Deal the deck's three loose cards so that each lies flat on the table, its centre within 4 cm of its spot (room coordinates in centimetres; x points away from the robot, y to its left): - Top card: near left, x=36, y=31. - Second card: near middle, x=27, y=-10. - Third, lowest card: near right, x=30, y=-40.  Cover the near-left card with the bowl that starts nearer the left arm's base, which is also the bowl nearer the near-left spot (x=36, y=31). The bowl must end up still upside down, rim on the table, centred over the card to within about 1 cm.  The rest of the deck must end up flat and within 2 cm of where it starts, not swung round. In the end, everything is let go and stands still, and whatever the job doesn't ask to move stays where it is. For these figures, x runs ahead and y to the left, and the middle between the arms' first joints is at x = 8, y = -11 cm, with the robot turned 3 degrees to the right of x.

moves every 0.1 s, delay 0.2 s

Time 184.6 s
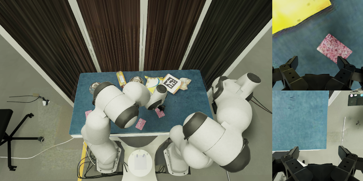C562 R649742349500600500600500503085e569636271 L541792361498600501587502451085e481646308

L501500505
L501497505
L500496505
L500496504
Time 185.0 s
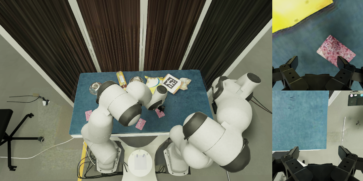C562 R649742349500600500600500503085e569636271 L542796362498600500587502451085e484648311

L499497504
L499497504
L499497504
L499497504
L499497504
L499497503
L500497502
L500498500
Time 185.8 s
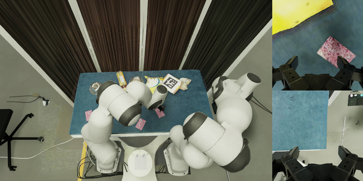C562 R649742349500600500600500503085e569636271 L542795363498600501587502451085e484648311

L500498499
L500498499
L500498499
L500498499
L500498499
L500498499
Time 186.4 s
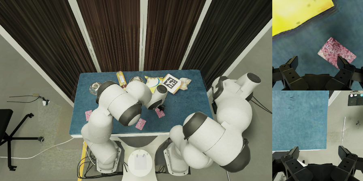C562 R649742349500600500600500503085e569636271 L541795363497600501587503452085e484648311

L500498499
L500498499
L500503499
L500509498
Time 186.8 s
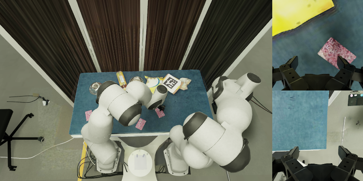C562 R649742349500600500600500503085e569636271 L542795363497600502588503452085e484648311

L501515498
L501521497
L500523497
L500522498
L500519499
L500516500
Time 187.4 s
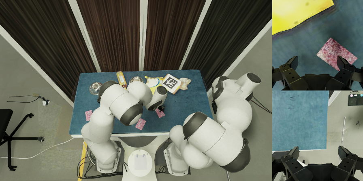C562 R649742349500600500600500503085e569636271 L542798363498600502588503452085e486649312

L501514501
L501514501
L501512501
L502510501
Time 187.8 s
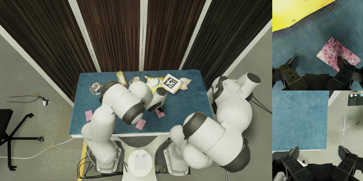C562 R649742349500600500600500503085e569636271 L542801362498600502588503452085e487651313

L502509502
L502507502
L502507502
L502507502
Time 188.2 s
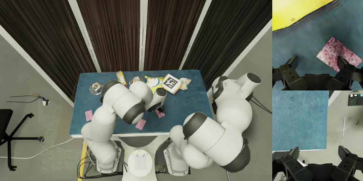C562 R649742349500600500600500503085e569636271 L541802362498600502588503452085e488651314

L502507502
L502507501
L502507501
L502505501
L501504501
L500504500
L500504500
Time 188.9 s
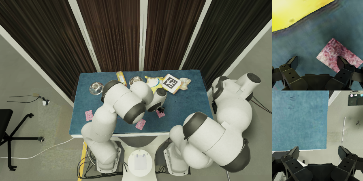C562 R649742349500600500600500503085e569636271 L542803363498600502588503452085e489652314

L500504500
L500504500
L500504500
L500504500
L500504500
L500504500
L500503500
L500503500
L499502500
L499501500
L498501501
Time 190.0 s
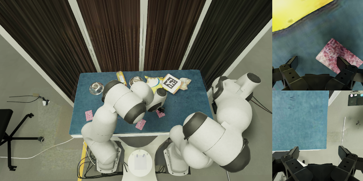C562 R649742349500600500600500503085e569636271 L542804362498600502587503452085e489652314

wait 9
L501500498
L503500497
L507500495
L511501492
L517501488
L524501484
L529501480
L531501478
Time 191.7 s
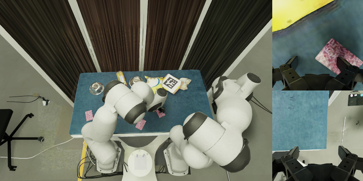C562 R649742349500600500600500503085e569636271 L543804362498600502588503452085e490653314

L531501477
L531501476
L530501476
L530501476
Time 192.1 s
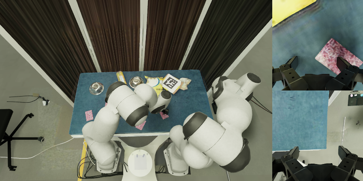C562 R649742349500600500600500503085e569636271 L551804358498600503588503452085e493654312

L530501475
L531501475
L531501475
L531501475
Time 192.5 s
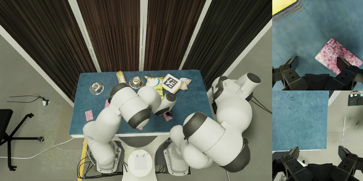C562 R649742349500600500600500503085e569636271 L558804354499600503588503452085e496655311

L529501476
L528501476
L525501478
L523501479
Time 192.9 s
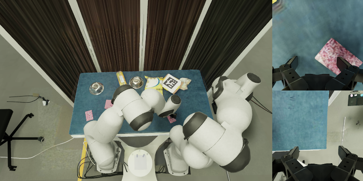C562 R649742349500600500600500503085e569636271 L565804350498600503588503452085e499656309

L519501481
L516501483
L513501485
L510501487
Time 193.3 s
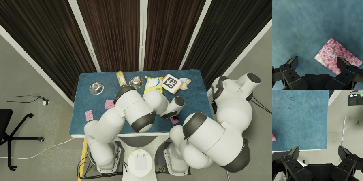C562 R649742349500600500600500503085e569636271 L570804347498600503588503452085e501657308

L509501488
L508501488
L508501488
L508501488
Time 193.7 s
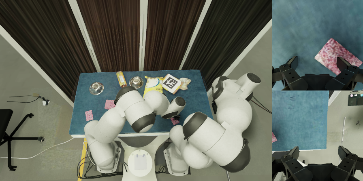C562 R649742349500600500600500503085e569636271 L571804347498600503588503452085e501658308

L508501488
L508501488
L508501488
L508501488
L508501488
L508501488
L508501488
L507499489
L506496490
L506490490
L506483490
L506466490
L504449490
R494500502499503500500 L497432493
R488501504498506500500 L489419496
R471502510498510500500 L466425504499502500500
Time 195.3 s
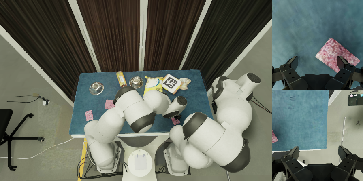C562 R649742349500600500600500503085e569636271 L572801347498600503587504451085e500657308

R456503514497513501500 L444437512500506499500
R436504520497515501500 L421458519500510499500
R422505525497516501500 L407473523501512499500
R413505527497517501500 L404482525502514497500
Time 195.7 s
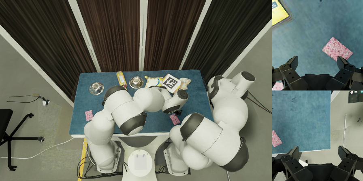C562 R642743351500600498600500496085e566636270 L567782351498600504587504450085e488647303

R410505527497518501500 L406486524503516495500
R411505526497520501500 L409486523503518494500
R412505526496521502500 L411486522503519494500
R413506526496521502460 L414485522504520494460
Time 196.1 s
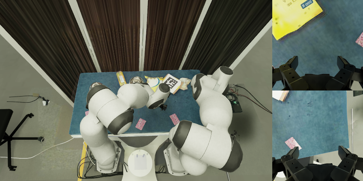C562 R620745358499600495599500484085e561637268 L543780361499600506582504443085e476641301

R413506527496522503460 L416485522504521493460
R412506529496522503460 L418486521504521492460
R411505531495523504460 L419487521503521491460
R410504534495523505460 L420488522503522491460
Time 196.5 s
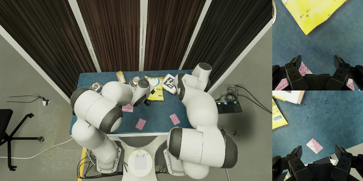C562 R591748365498600492593499463067e557638266 L513780372504600509569504428066e463638299

R408505536494523506460 L422488523503522491460
R407506537494523507460 L425489523504523491460
R406507537494524508467 L427490524504523490468
R405507538494524509477 L429491524503523490478
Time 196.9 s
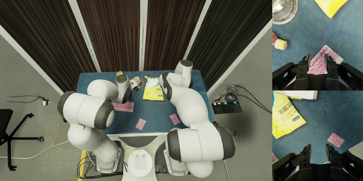C562 R566750371496599490583498445028e556638269 L485779381511599510554502416027e455637298

R405507540495524509486 L432491526502523490488
R403508542496524509500 L434491530500523490500
R402508542496525510500 L434493533500523491500
R402509541496524510500 L433496536500522491500
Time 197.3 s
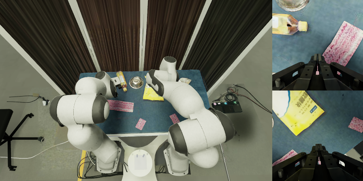C562 R540752378490599488569498428001e559637279 L459778389520597511537503407001e450637300

R403509541495524509500 L432499537500522492500
R402510541495523509499 L432501538499521492499
R401510541495523510499 L432502540499520493499
R400512541495522510499 L433503541499519493499
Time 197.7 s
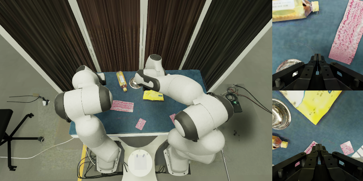C562 R514754386483598491552501415001e565638295 L434776397528596508520502402001e452640310

R401513541495522510499 L434504542499518492499
R403515542495522509499 L442507541499516491499
R404517542495522508499 L448509539499515491499
R404518542496521507499 L462517534500511492499
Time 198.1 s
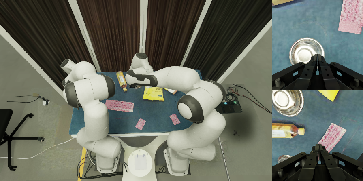C562 R487754394475597494534503406001e569644313 L409776405531595502505500400001e452649327

R404518543496520506499 L474523531501508493499
R407520542497518505499 L491526523501506493499
R410523542497518505499 L504525518502505493499
R422531539498517504499 L511518514502504493499
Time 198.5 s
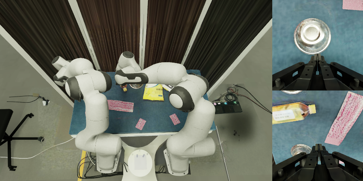C562 R461756401468595497516502401001e561654328 L392781412532595497497498400001e446660341

R432538536498516504499 L513511512503503493499
R450549530499514503499 L513502511504502494499
R463557525499512503499 L512495510505502494499
R476561519500509501499 L511492510505502494499
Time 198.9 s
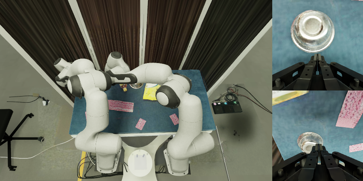C562 R440762407464593500503501400001e549666336 L391790413533594494495495400001e444667346

R485561515500507501499 L511491510505502494499
R489553512500505500499 L511491510505502494499
R490544510501504500499 L511491509505502494499
R491533510501503500499 L512491509505502494499
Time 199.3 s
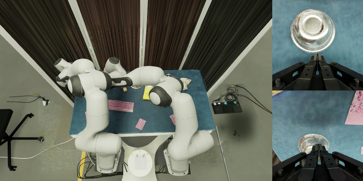C562 R434777410463593501496499400001e543676341 L391790413533594494495495400001e444668347

R491526509501503500499 L511492507504501494499
R491519508 L510492505503501495499
R492514507 L510492505503501495499
R492512507 L509492504503501495499
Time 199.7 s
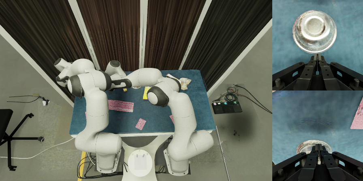C562 R434785411462593501495499400001e541681343 L392790414534594495494497400001e444668347

R492511506 L509492504503501495499
R493511506 L509492504503501495499
R493511506 L510492505503501495499
R493512506 L510492505503501495499
R493512506 L509492503502501495499
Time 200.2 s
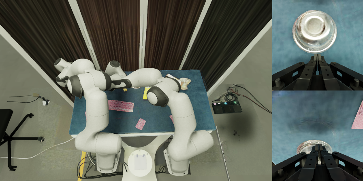C562 R434785411462593501495499400001e541682343 L391790414534594496494497400001e444668347

R493512506 L508492502502501496499
R493512506 L508492502502501496499
R493512506 L508492502502501496499
R494511505 L508492502502501496499
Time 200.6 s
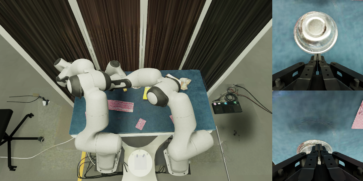C562 R434785411462593501495499400001e540682343 L392790415535594496494498400001e443668347

R495508503 L508492502502501496499
R497504502 L508492502502500496499
R499500502 L508492502502500496499
R500498502 L508492502502500496499
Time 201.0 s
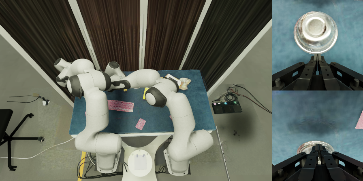C562 R432788412463593502494500400001e539684343 L392790415535594496494498400001e443668347

R501498502 L508492501501501496499
L508492501501501496499
L507493501501501497499
L506493501
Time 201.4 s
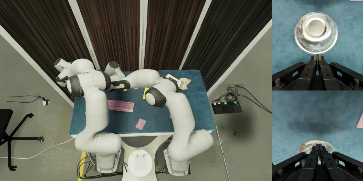C562 R432788413462593502493500400001e538685343 L392790415536593496494498400001e443668347

L505494501
L505494500
L505494500
L505494500
L505494500
L505494500
L504494500
L503496500
L502498499
